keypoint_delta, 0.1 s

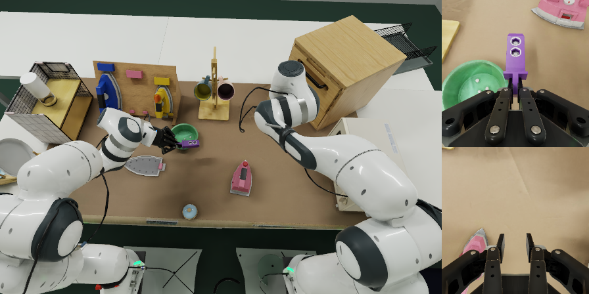R 217 816 547, 6 99 12, 99 -7 7, 33. L -177 939 520, 67 74 8, 10 2 -99, 9. Camera 1046, 1 88 48, 100 -1 0

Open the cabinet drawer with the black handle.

R519477574539505502552476520 L469518539498500528494501510
